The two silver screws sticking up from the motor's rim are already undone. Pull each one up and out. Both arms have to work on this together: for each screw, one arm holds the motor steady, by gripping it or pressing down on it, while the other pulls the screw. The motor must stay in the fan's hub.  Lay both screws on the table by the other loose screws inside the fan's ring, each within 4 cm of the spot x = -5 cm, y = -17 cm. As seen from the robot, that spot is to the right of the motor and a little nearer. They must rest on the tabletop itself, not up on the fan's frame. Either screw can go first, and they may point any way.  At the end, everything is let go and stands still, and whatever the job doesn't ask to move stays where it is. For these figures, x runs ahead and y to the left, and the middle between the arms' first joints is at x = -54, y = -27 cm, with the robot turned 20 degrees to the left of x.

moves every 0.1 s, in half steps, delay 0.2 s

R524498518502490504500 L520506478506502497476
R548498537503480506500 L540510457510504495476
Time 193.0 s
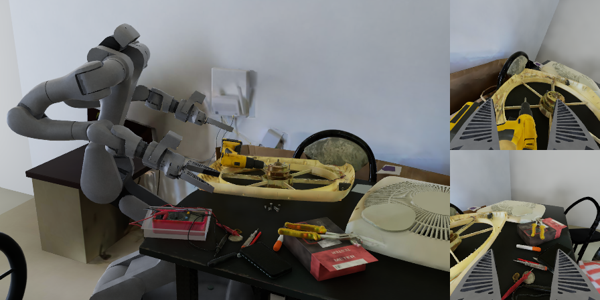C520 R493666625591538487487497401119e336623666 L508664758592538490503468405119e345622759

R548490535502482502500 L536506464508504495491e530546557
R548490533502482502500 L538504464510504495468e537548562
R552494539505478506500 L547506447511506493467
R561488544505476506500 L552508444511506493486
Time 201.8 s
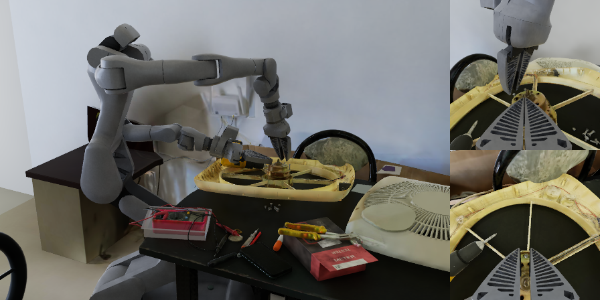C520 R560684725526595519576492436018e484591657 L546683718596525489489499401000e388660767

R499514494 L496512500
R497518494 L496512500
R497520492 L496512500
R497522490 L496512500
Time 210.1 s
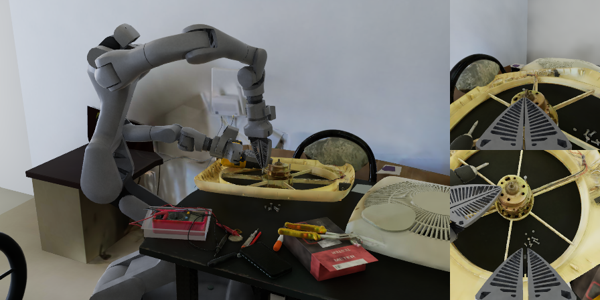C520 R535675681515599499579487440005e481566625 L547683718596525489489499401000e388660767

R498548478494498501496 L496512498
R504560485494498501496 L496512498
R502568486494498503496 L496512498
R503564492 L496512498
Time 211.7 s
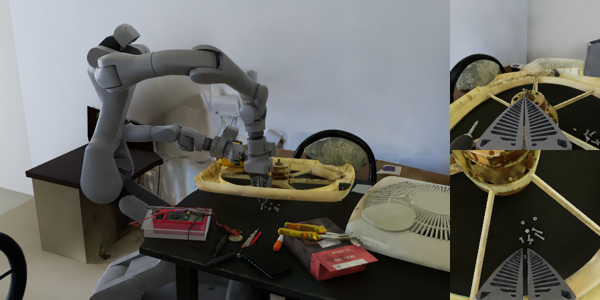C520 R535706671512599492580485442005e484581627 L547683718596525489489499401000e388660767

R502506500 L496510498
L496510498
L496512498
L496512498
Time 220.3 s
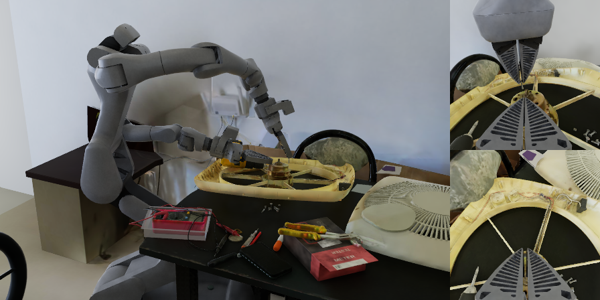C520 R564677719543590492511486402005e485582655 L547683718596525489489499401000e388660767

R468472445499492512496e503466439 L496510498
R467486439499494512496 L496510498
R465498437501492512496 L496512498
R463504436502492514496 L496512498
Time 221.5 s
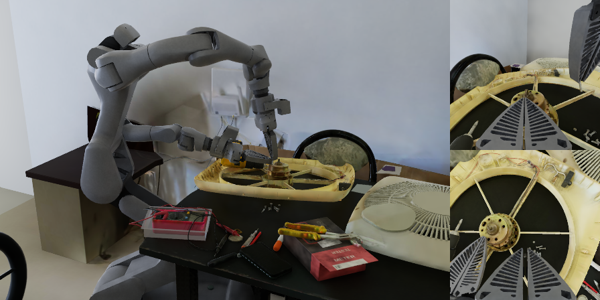C520 R545671691520598498528492404005e483568630 L547683718596525489489499401000e388660767

R480500464499496506496 L496512498
R485518469501496508496 L496512498
R476538460501492512496 L496512498
R469552451500494514496 L496512498
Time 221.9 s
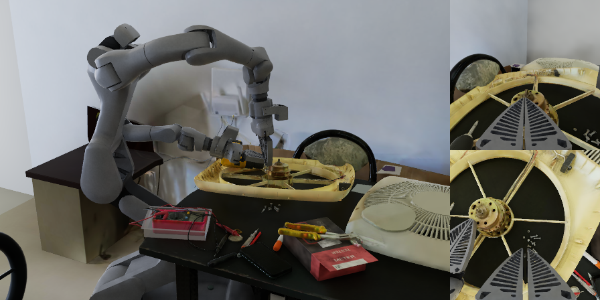C520 R539674683514599499533494406005e481567624 L547683718596525489489499401000e388660767

R476562466500494514496 L496514498
R486572479500494514496 L496514498
R487576489502494514496 L496512498
R488546499501496508496 L496512498
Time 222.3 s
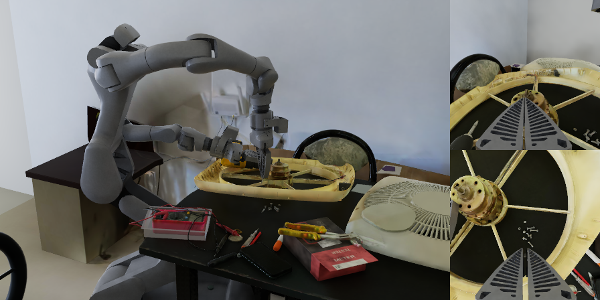C520 R536684675506600499538497408005e481573622 L547683718596525489489499401000e388660767

R490544501 L496512498
R498550500 L496512498
R500550504 L496512498
R500540504 L496510498
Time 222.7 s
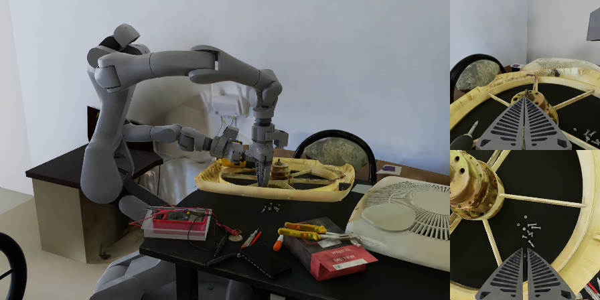C520 R534695674501600499541499409005e483581624 L547683718596525489489499401000e388660767

R502528504 L496510498
R502524502 L496510498
R504522502 L496512498
R502520502 L496512498
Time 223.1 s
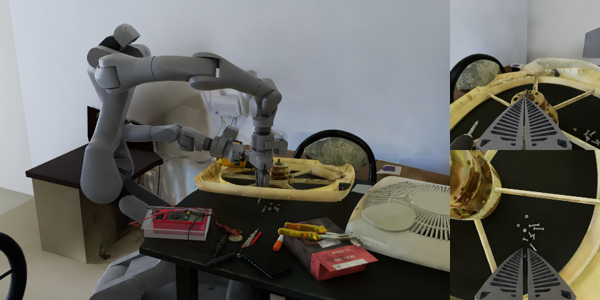C520 R533702674500600499541499409005e483586625 L547683718596525489489499401000e388660767

R502516502 L496512498
R504514502 L496512498
R504514500 L496512498
R504514500 L496512498
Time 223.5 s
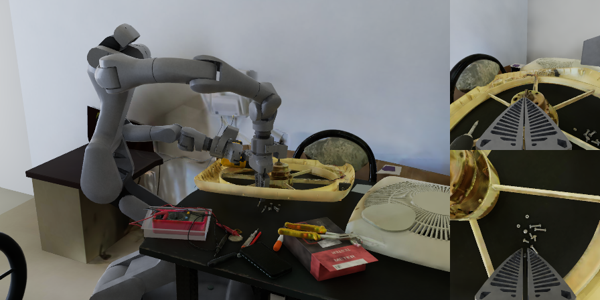C520 R533705674500600499541499409005e483589626 L547683718596525489489499401000e388660767

R504514500 L496512498
R502510500 L496510498
R502504500 L496510498
L496510498
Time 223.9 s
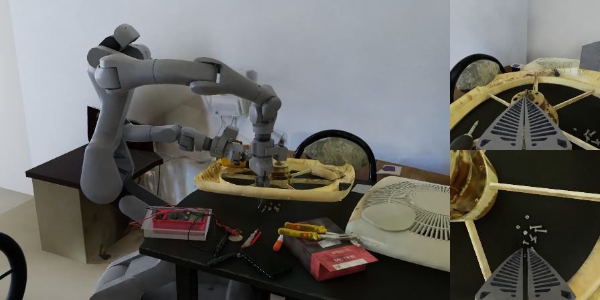C520 R534708674500600499541499409005e483590626 L547683718596525489489499401000e388660767

L496510498
L496510498
L496510498
L496510498
L496510498
L496510498
R500500500500500500514 L496510498
R500500500500500500510 L496510498
R500500500500500500507 L496510498
L496510498
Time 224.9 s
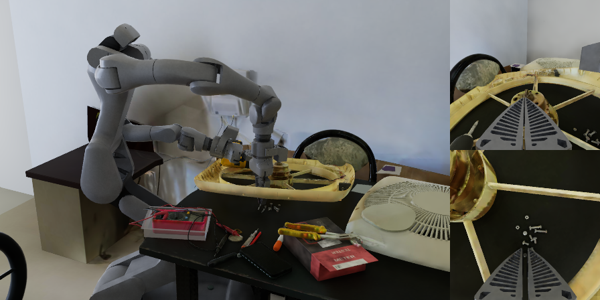C520 R534708674501600499541499409011e483590626 L547683718596525489489499401000e388660767

L496510498
L496510498
R500472500 L498506500
R502446500 L502500502
R504426498 L500488502
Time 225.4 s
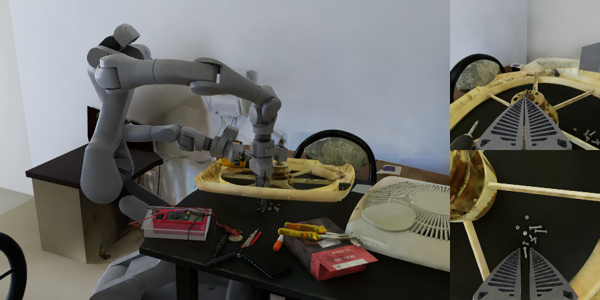C520 R534707674501600500540499409014e483589626 L547683718596525489489499401000e388660767

R502422498 L500478502
R502420498 L500468500
R502448498 L500478500
R502430498500498500511 L484460502500500500519
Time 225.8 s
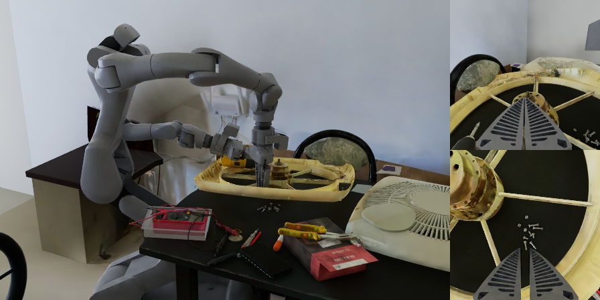C520 R534695674500600499540499408014e483582625 L547681719596527489489499401000e388660767

R498398500500498502511 L466436502500500500519
R506394499500498498529 L474430503500500500531
R508408497500500498524 L487438505500498500520
R502448496500500500511 L496464504500498500510
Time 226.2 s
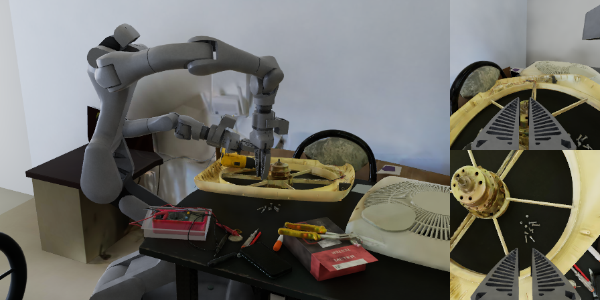C520 R533679675500600500541500409030e482573625 L543671718596526489489499401021e386659767

R503480494 L500486504
R500496496 L500496504
R500496498 L502494502
R498496498 L502496502
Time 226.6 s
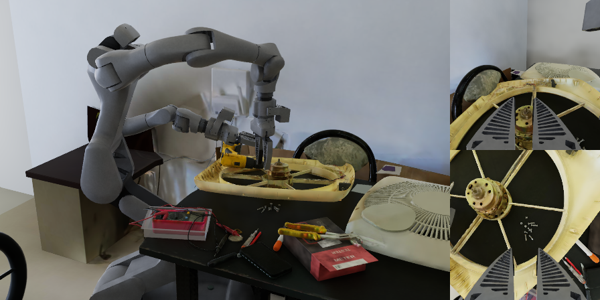C520 R534671675500600500540500408047e481568625 L542666718596527489489499401035e386659766

L500496502
L500496502
hold
hold
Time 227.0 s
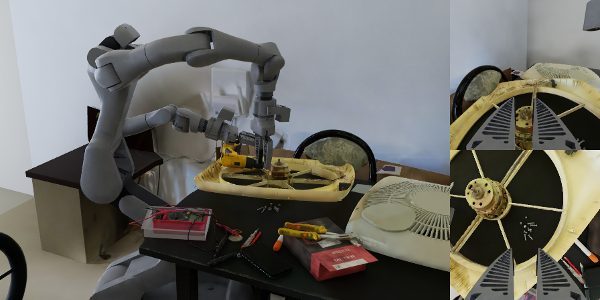C520 R534670674500600500540500409047e481567625 L542665719596527489489499401035e386659766

hold
hold
hold
hold
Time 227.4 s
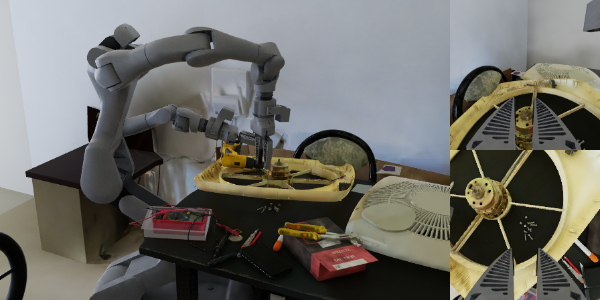C520 R534670674500600500541500409047e481567625 L542665719596527490489499401035e386659766

hold
hold
hold
hold
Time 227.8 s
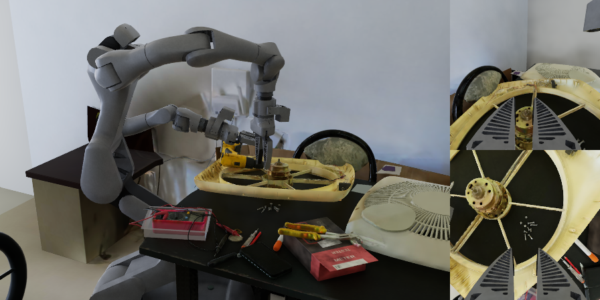C520 R534670674500600500541500409047e481567625 L542665719596527490489499401035e386659766

hold
hold
hold
hold
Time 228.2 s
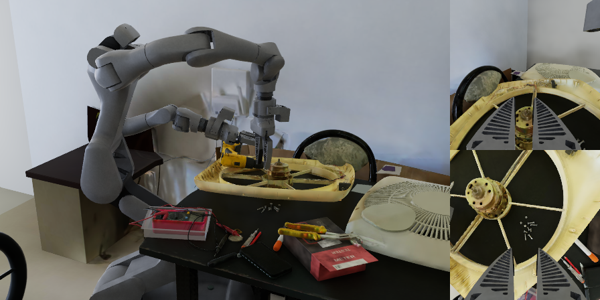C520 R534670674500600500541500409047e481567625 L542665719596527490489499401035e386659766

done
